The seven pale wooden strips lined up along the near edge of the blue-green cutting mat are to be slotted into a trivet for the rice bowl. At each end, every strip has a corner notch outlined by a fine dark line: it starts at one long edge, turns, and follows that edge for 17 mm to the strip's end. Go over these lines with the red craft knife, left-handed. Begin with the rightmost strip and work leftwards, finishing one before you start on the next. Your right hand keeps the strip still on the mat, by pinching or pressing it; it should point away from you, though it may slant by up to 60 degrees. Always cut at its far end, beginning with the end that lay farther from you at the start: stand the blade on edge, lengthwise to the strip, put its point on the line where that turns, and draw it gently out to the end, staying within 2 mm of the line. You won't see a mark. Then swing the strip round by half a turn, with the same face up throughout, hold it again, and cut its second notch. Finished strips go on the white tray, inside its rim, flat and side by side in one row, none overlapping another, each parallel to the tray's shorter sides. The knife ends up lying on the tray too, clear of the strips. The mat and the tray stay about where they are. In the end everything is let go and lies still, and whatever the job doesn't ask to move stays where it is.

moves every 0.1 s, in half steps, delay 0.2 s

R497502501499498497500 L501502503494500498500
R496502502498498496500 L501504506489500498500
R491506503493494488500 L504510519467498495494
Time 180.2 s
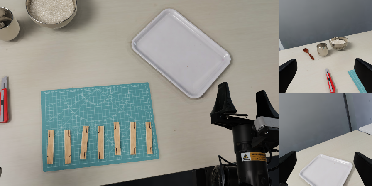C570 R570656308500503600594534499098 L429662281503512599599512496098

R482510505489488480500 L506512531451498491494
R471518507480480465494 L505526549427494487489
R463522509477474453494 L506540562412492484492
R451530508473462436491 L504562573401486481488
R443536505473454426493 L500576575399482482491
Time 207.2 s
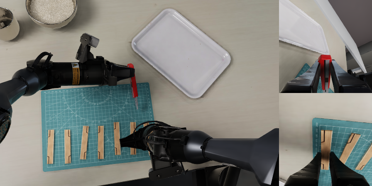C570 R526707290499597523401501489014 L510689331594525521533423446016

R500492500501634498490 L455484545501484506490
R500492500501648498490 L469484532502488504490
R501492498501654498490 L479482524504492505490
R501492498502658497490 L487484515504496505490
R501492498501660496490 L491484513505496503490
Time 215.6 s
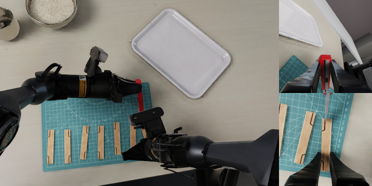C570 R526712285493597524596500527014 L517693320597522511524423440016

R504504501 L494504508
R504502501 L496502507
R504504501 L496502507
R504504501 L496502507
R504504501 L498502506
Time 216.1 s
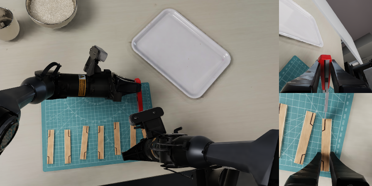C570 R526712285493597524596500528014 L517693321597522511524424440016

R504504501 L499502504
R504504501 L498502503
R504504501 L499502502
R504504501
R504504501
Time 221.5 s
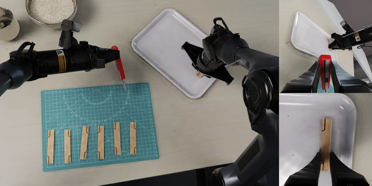C570 R567710342517597516575498434014 L502686340590528532542424449016

R498484499500500500505
R498470499
R497456498500496500500
R493450496501492503500
R486460488498480503500
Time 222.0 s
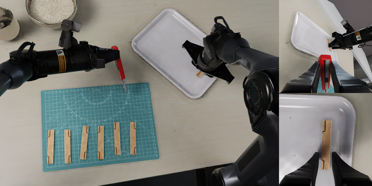C570 R567707343517597517576498435021 L502686340590528532542424449016

R482472480497468505500
R471484471492448504500
R464492461489432505500
R454496447487408505513
R445498438485392504513
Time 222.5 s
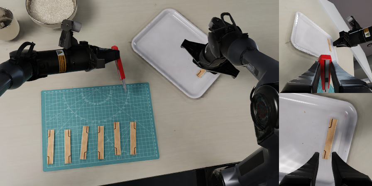C570 R564702340511598519590499456021 L502686340590528532542424449016

R437498433482372502507
R430498426480362501500
R428500422479354495500
R427500419480350494500
R427502419483350489500
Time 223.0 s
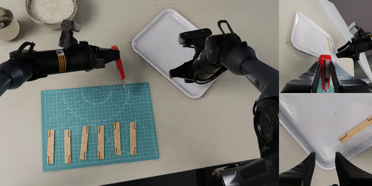C570 R553701329497600509592499539033 L502686340590528532542424449016

R428500417485350487500
R428500417490352483500
R433500418492350480500
R437500421497350479500
R440500421500350478500
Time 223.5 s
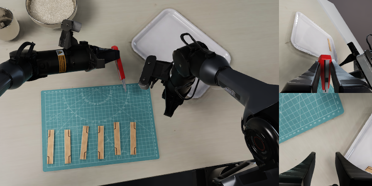C570 R537701314503600499513501599033 L502686340590528532542424449016

R442502422506352480500
R442502425510354482500
R447502432512364486500
R448502441513374492500
R453504451512394496500
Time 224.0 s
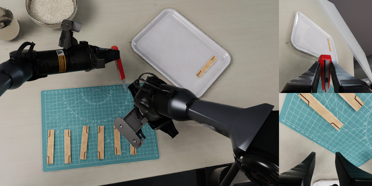C570 R525702299512599511422503562033 L502686340590528532542424449016

R460504456511408498500
R469504467508430498500
R478504473507446500500
R487504484504466501500
R493502488502478501500
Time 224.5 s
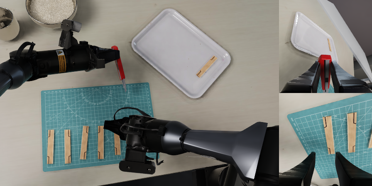C570 R517702292505597523400503508033 L502686340590528532542424449016

R497500491501488503500
R500500493499492502500
R500502493500494500500
R502502494
R502502494
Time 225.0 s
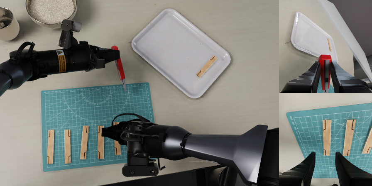C570 R517702291503597524400503501033 L502686340590528532542424449016

R501502496
hold
hold
hold
hold
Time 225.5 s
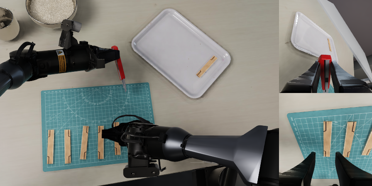C570 R517703290502597524400503499033 L502686340590528532542424449016

hold
R500506500
R499512502
R499522502500498500500
R499530502
R499538502498498499500
R499540502
R500536500
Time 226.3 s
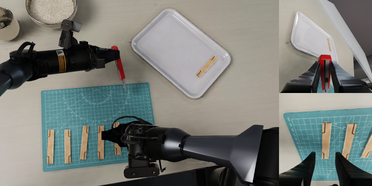C570 R516706291501597524400502496033 L502686340590528532542424449016

R502532501
R503524499
R503518499
R504512501
R504510501
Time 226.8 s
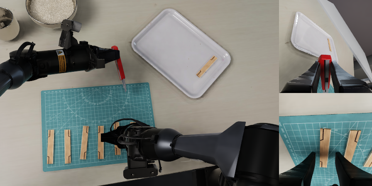C570 R515711291500597524400501495033 L502686340590528532542424449016

R504508501
R506508499
R506508499
R503506499
R503502499501502498466
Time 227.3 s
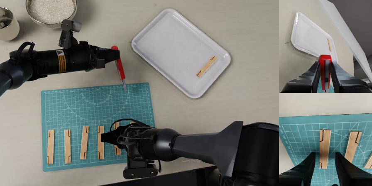C570 R516711291501597524400502495033 L502686340590528532542424449016

R503498499500500500466
R503486499501500498481 L502502497
R503476499499500497487 L507502493500502500490
R514472500499490497487 L519504479498506499490
R524472500500480500487 L528504466499510497490
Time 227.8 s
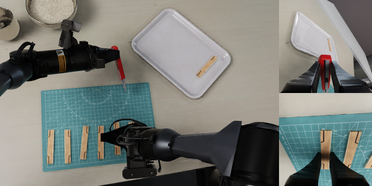C570 R516710291501597524400502495014 L502686340590528532542425449016

R539480500499470502490 L543504447501516496490
R553490500499464502490 L557500435502520494490
R539502500499470502490 L563504425502524494490
R520510499499480504490 L566508421503524492490
R506514502499490504490 L561514425503522492490
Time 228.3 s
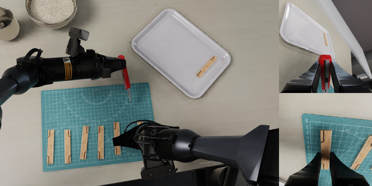C570 R524709290499597523403504476014 L509688331593528524537424446016

R501514503501496506490 L557520430502520494490
R501510503 L545520444501516496490
R503506502 L535522456498514496490
R503502502 L520516470498510496490
R503502502 L511512481497506498490
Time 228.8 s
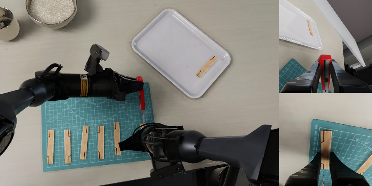C570 R525711290495597523404502472014 L519690319596524514528425440016

L506510487
L505508489
L505508489
L505508489
L504508493
L503506495
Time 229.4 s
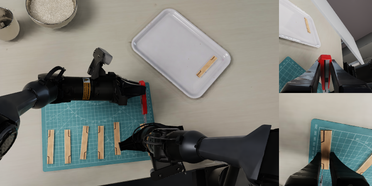C570 R525711290495597523404502472014 L520690318596524512526425440016

L502504497
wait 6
L498502499
L497504498
L497508498
L498512499
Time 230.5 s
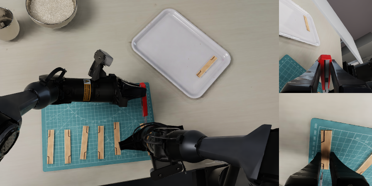C570 R525711291494597523404501472014 L520692317597524511525424440016

L498510499
L498506499
L496504502
L497504505
L497504505
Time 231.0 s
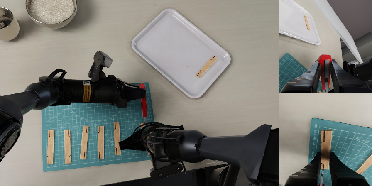C570 R525711291494597523404501472014 L520692317597523511525424440016

L496504507
L496504509
L495504511
L495504514
L494504515
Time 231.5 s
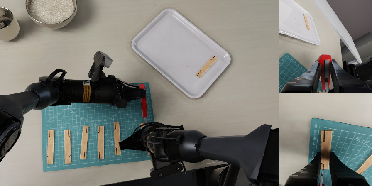C570 R525711291494597523404501472014 L520693317597522511524423441016

L493502514
L493502514
L493502514
L493502514
L493502514
